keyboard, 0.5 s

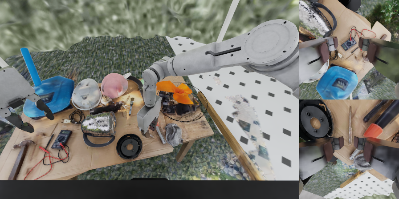R 1 762 371, 0 100 0, 60 0 80, 45. L -546 576 330, 16 98 -14, -69 1 -72, 83. Base. Head 0 50. Camera 1522, 0 76 64, 100 0 0

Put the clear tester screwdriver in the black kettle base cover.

R> d1 f15 w3 x12 L> x1
